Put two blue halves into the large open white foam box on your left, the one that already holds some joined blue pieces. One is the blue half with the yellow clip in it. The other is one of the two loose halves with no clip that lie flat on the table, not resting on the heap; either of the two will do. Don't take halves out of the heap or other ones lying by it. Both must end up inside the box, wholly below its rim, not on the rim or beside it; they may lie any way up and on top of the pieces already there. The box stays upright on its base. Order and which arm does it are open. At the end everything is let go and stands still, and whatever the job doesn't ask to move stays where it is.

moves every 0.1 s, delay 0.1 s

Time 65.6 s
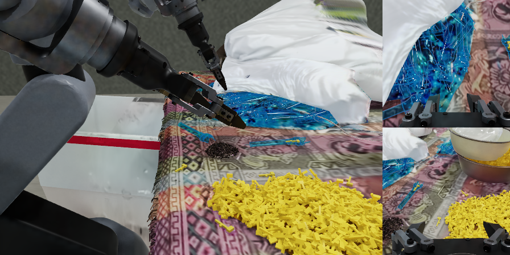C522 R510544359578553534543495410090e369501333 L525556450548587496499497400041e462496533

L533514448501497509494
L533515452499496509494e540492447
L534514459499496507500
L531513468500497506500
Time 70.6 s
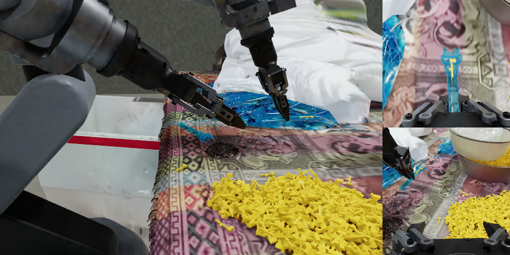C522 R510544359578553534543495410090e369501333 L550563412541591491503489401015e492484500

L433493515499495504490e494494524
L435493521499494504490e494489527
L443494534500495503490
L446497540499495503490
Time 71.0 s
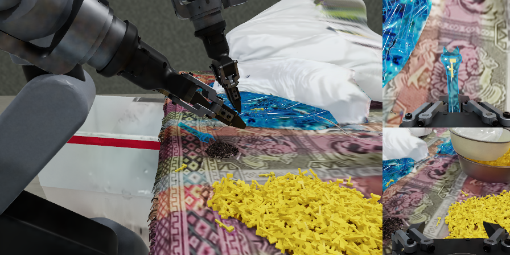C522 R510544359578553534543495410090e369501333 L524560420537593494514488402015e488483510

L454500549499494504490
L460502553498495504490e470482553
L467502558498495504490e464476556
L471501562500495503490
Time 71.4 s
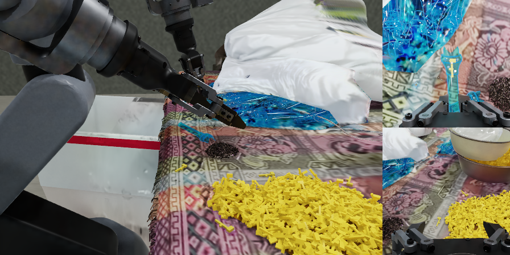C522 R510544359578553534543495410090e369501333 L506561440532594496524487404015e476480530

L470502561499494503490
L468502559499494503490
L465503558499493503490e433478543
L464502557499493503490
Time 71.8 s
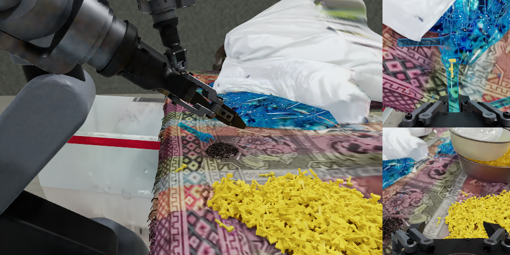C522 R510544359578553534543495410090e369501333 L493562466529596497533487407015e452471550

L464501558499493503490
L464500556499493502490
L461501556499492502490
L459501555499491502490
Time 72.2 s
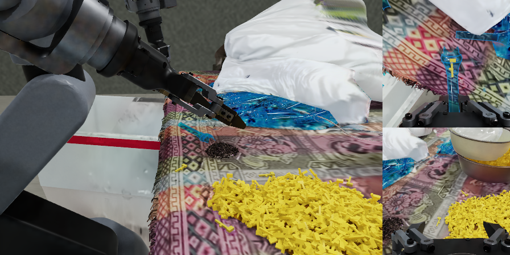C522 R510544359578553534543495410090e369501333 L478562489526597499543487411015e418460561

L459502556500491502490
L459503555500491502490
L459508555500491502490
L459512556501491502490e453456474
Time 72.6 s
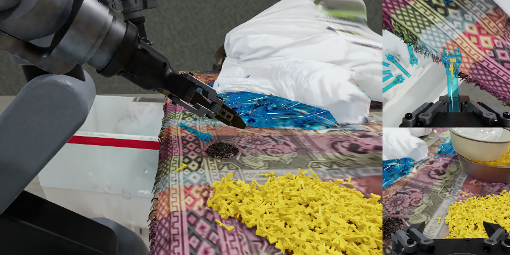C522 R510544359578553534543495410090e369501333 L462563511525597500553487417015e383446556

L459520555502492503490e475459480
L459526555503493503490
L462537550503494502490
L465544547504494502490
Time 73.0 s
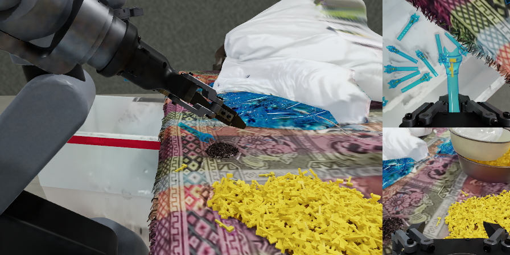C522 R510544359578553534543495410090e369501333 L447571532523597505562489422015e372434549

L469553539504496503490
L474558533505498502490e539519522
L477562527505499501490e547528525
L478565523505499502490
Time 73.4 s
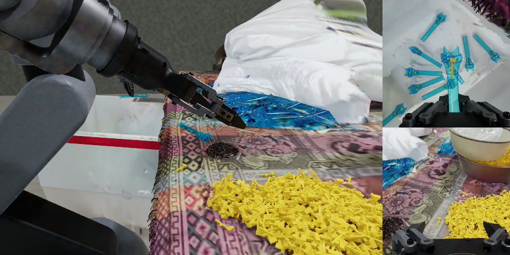C522 R510544359578553534543495410090e369501333 L437592547523597513566494425015e382439554

L479566521506499501490
L482566519506500500490
L480567517505501500490
L482566517505501499490
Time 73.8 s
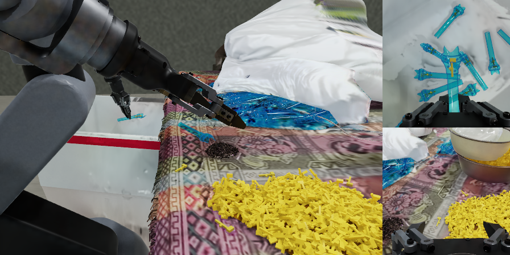C522 R510544359578553534543495410090e369501333 L431618555524595520568499426015e402457561

L482562515505501499490
L485558514505501499490e516558487
L488550511505500499490e504550485
L490543509504499498490
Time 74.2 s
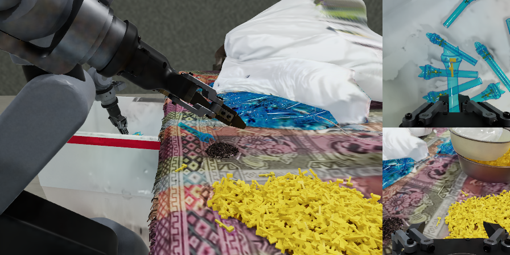C522 R510544359578553534543495410090e369501333 L426642560526593526567502426015e415480558

L494534506502500498490
L495527506502501499490
L497518505
L498512502501500499490e492513494
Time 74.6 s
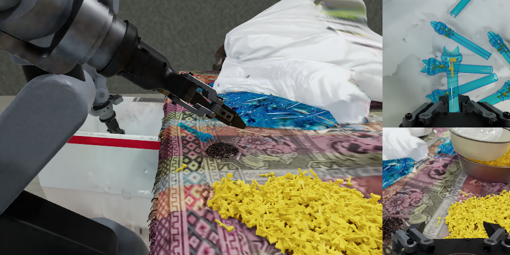C522 R510544359578553534543495410090e369501333 L424655562528591529567503426015e415493553

L499506502501500499517e492506497
L498503500500500500517
L500501499500500500515
hold
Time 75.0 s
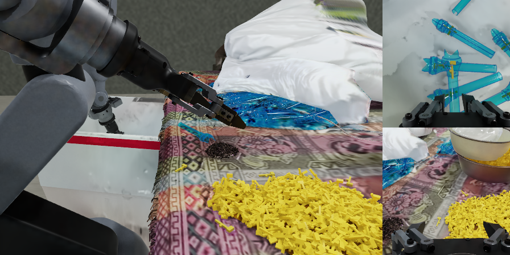C522 R510544359578553534543495410090e369501333 L423657563529591530568503426029e414496551

hold
L500501498
hold
hold
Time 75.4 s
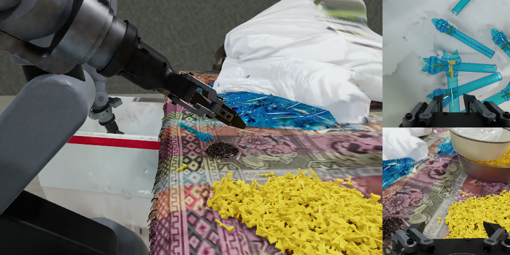C522 R510544359578553534543495410090e369501333 L423657562529591530568503426031e414495552

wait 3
L502490499499500501500
L503480498
L506465497498500502507
L507456492496500503507
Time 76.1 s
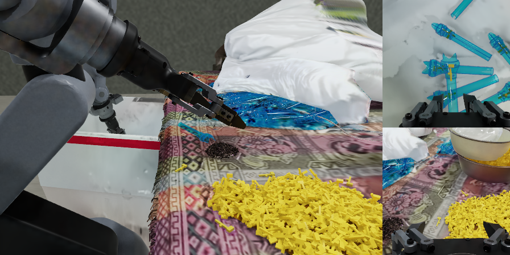C522 R510544359578553534543495410090e369501333 L424652562528592529567503426032e413489554

L511444489495500503511e480442519
L512437485494500503507e473437515
L516433483494499502508
L518433481494500501505
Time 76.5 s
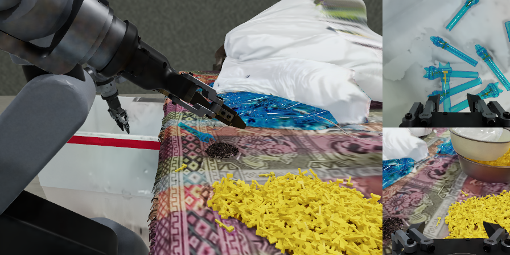C522 R510544359578553534543495410090e369501333 L426629559522595524567503426044e405467560

L519433478494500500506
L519433477494500501500
L520434475493501500500
L522434475493501498500
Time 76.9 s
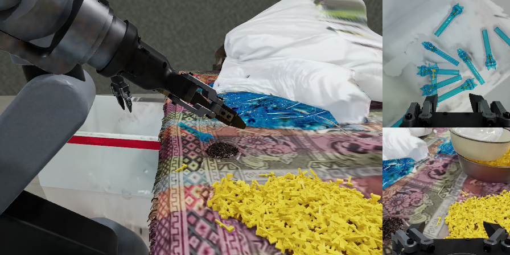C522 R510544359578553534543495410090e369501333 L432602551520597516566499425050e394443559

L522437471494503499500e480453483
L525440467495505500500e485458482
L527447458495509501500
L529452453495513501500
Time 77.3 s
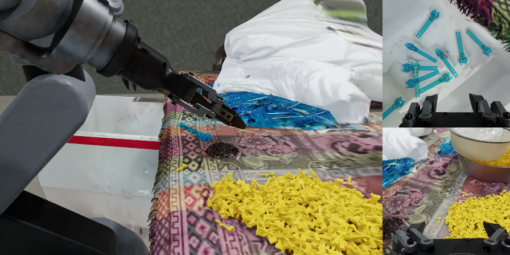C522 R510544359578553534543495410090e369501333 L440578540519598507563493422050e385426553

L533462447496518501500
L535470444498521501500
L536481438498524501500
L537489438499527502500
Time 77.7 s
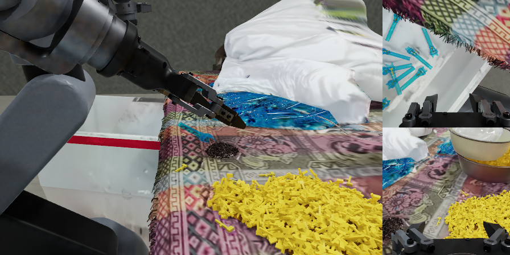C522 R510544359578553534543495410090e369501333 L453565519515599498541492409050e386431554

L536494438500527501500
L537496439500527500500e553586513
L533498439500527500500
L534500439500526498500
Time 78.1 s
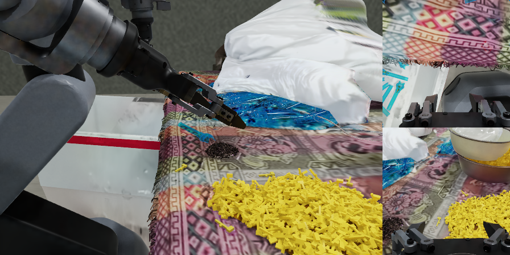C522 R510544359578553534543495410090e369501333 L467563496510599495503494400050e406460561

L534500440500526497500
L533501440501527498500
L531501445502526498500e598484478
L530502451502525497500e596460474
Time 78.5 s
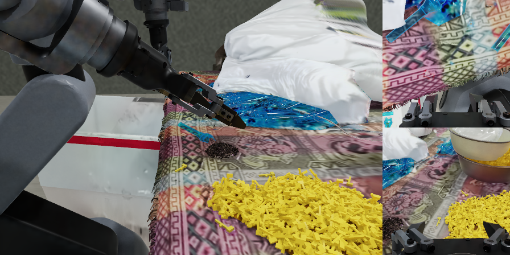C522 R510544359578553534543495410090e369501333 L482563470510599491465495406050e437481553

L531503454502525496500
L531503454503525496500
L529502458502523496500
L528503461502521496500e554441446
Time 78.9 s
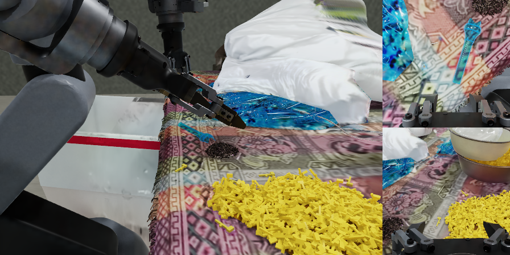C522 R510544359578553534543495410090e369501333 L495564447511599487434497425050e472463539

L525503469502517496500e540451451
L523502474501515496500
L517502481501511497500
L513502484500509498500e513478473
